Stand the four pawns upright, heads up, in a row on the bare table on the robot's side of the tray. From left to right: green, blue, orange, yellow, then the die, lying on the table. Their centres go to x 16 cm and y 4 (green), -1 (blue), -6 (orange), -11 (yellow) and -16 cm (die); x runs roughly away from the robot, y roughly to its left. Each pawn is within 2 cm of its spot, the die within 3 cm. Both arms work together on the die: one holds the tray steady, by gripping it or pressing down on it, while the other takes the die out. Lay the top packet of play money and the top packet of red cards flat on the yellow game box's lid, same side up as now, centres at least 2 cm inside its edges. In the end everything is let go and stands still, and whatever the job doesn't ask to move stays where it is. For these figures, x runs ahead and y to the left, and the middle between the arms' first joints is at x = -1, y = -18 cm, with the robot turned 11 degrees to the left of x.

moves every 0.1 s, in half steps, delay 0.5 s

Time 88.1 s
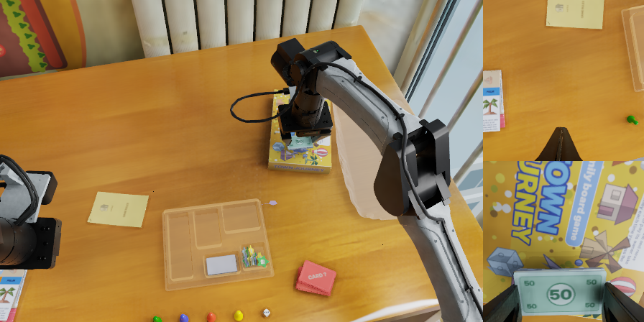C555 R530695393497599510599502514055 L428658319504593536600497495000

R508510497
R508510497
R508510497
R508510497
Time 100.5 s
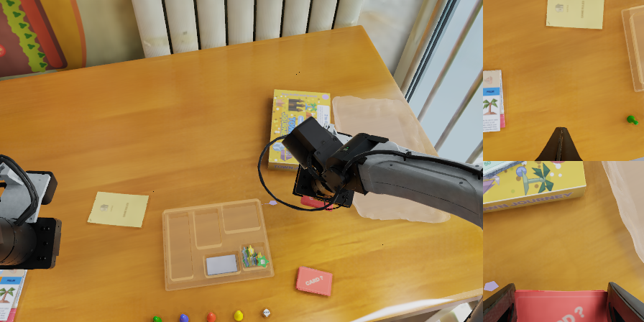C555 R537692364501590544598508481061 L428658319504593536600497495000

R477488588502470500500
R477488588502470500500
R477488588502472500500
R477488590502472500500
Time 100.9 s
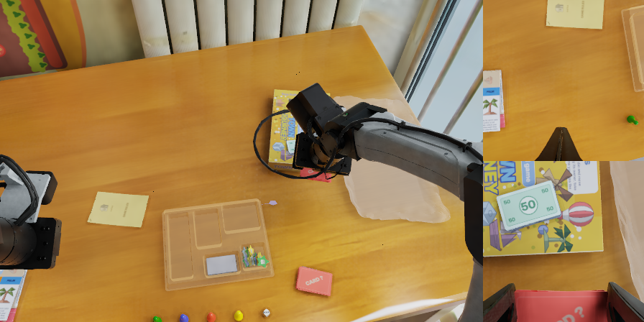C555 R536690378499590543599506491061 L428658319504593536600497495000

R477488590502472500500
R477488590502472502500
R479490591504470502500
R479492587504470502500
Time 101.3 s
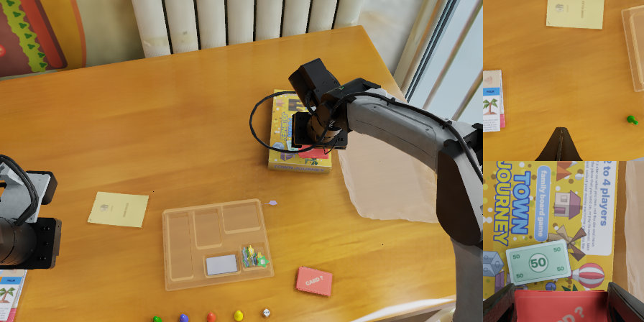C555 R536691393497591542600503501061 L428658319504593536600497495000

R478494579504472502500
R478490552504478502500
R477496538506482504500
R477498532506486506500
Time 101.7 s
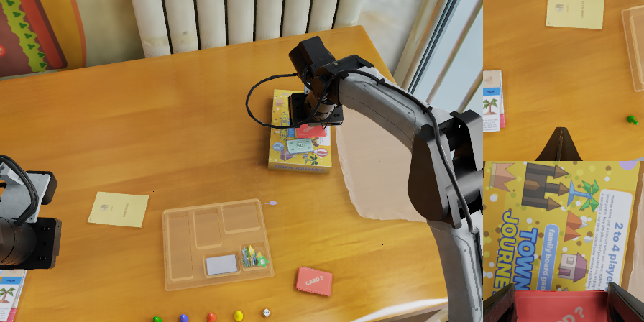C555 R535693407495591540599501510061 L428658319504593536600497495000

R481502533506488506500
R486504525504490506500
R489506515504492506500
R485500511504492506500
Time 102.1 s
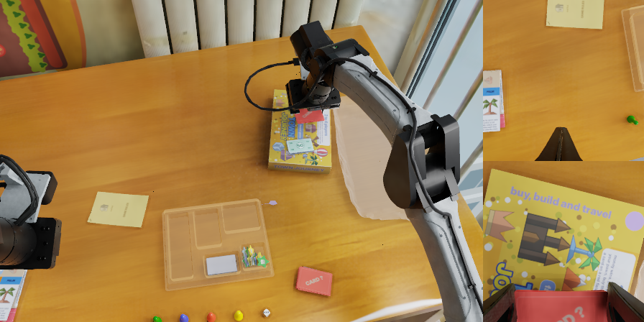C555 R535695418493592539598499519061 L428658319504593536600497495000

R485500507504494506500
R488502503502494504500
R488510503502494504500
R488508501502494504500
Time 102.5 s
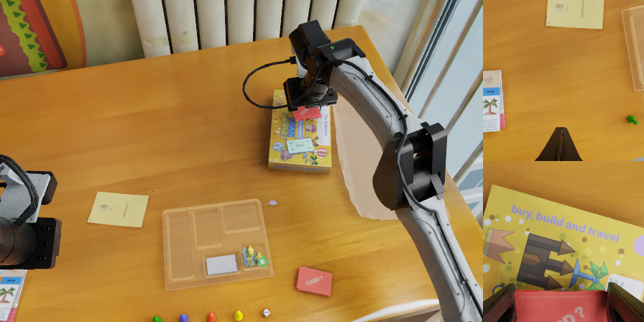C555 R535698422492591540598499522061 L428658319504593536600497495000

R490502499500494504500
R490488497500494504500
R490486499502494504500
R490486499502494504500
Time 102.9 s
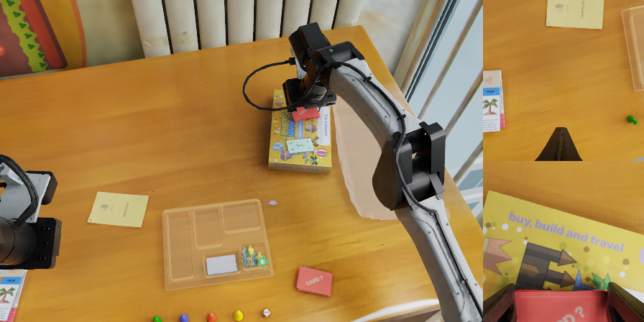C555 R534700424491591541597499522061 L428658319504593536600497495000

R490488499500494504500
R490488497500494504500
R490486499502494504500
R492490501502496504500
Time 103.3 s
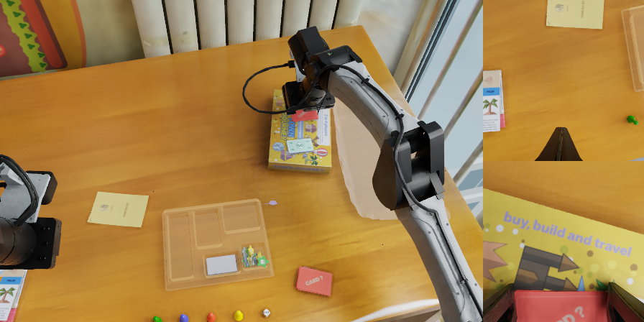C555 R534702424491591541597499522061 L428658319504593536600497495000

R492490501
R496492500
R496490502
R498490502
R498490502
R500494504
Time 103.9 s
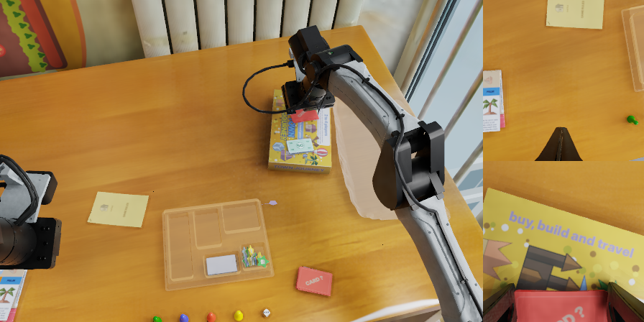C555 R533701424490591541597500524061 L428658319504593536600497495000

R500494504
R500494504
R500494504
R500496502
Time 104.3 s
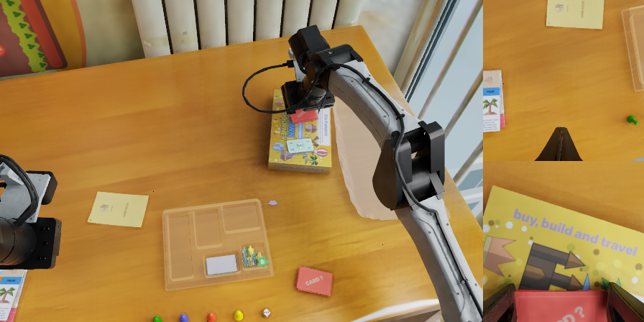C555 R533701423489591540597501525061 L428658319504593536600497495000

hold
hold
hold
R500500500500500500520
R500500500500500500520
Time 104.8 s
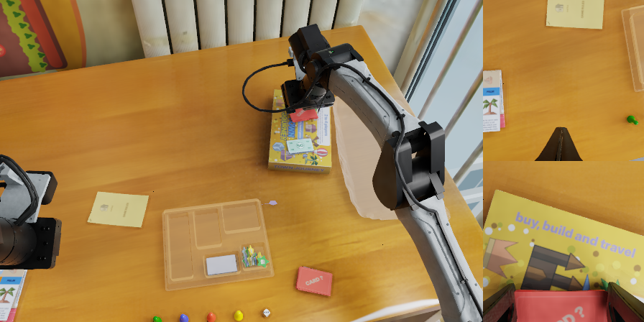C555 R533701424488591541597501525061 L428658319504593536600497495000

R498498500500500500512
hold
R498492500502500500500
R500492498
R500472498504500502500
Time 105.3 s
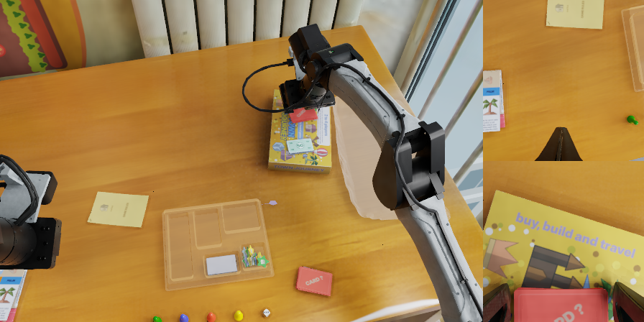C555 R533700424488591541597501525074 L428658319504593536600497495000

R498448502510500505500
R498428504514500505500
R500408500514500505500
R503406484512500505500
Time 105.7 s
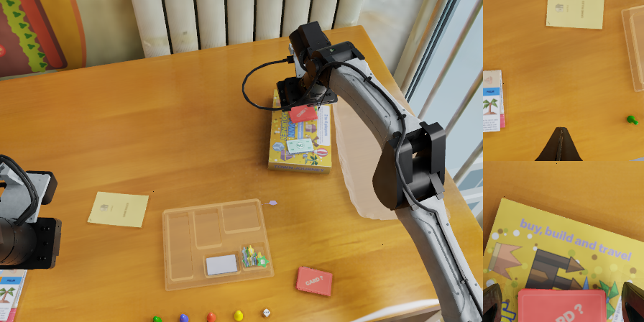C555 R533699424488590542597501525081 L428658319504593536600497495000

R506410468508500505500
R509416457
R508422452
R505452466
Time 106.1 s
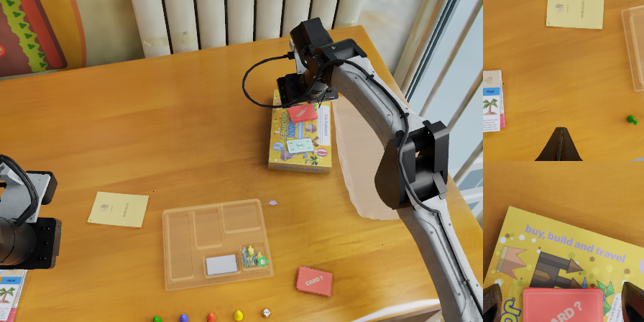C555 R532694425487588545597502525081 L428658319504593536600497495000

R504478480
R501498486
R501504486
R499498488
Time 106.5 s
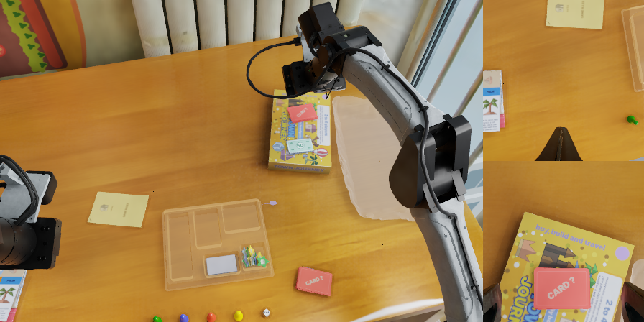C555 R534682421485586548597503525081 L428658319504593536600497495000

R499496490
R499492492
R496490494
R496490498
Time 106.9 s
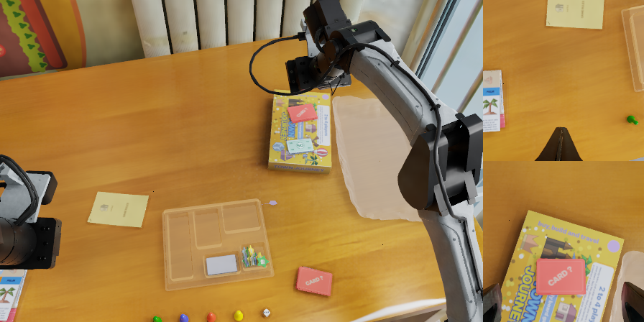C555 R535678419485586549597503525081 L428658319504593536600497495000

R496494498
hold
hold
hold
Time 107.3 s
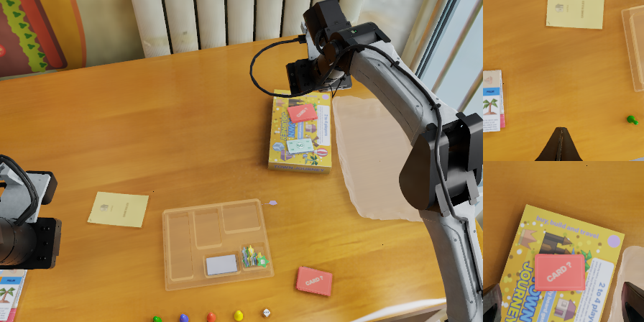C555 R535678418485587548597503525081 L428658319504593536600497495000

hold
hold
hold
hold
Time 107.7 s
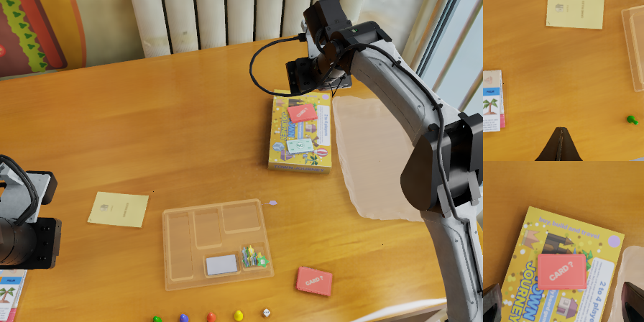C555 R535677418485586549597503525081 L428658319504593536600497495000

hold
hold
hold
hold
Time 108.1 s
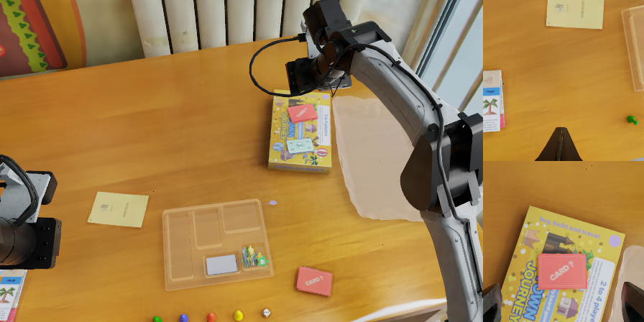C555 R535677418485586548597503525081 L428658319504593536600497495000

hold
hold
hold
hold
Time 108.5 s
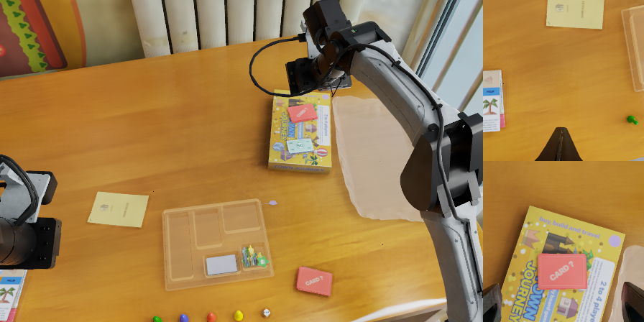C555 R535677418485586548597503525081 L428658319504593536600497495000

done
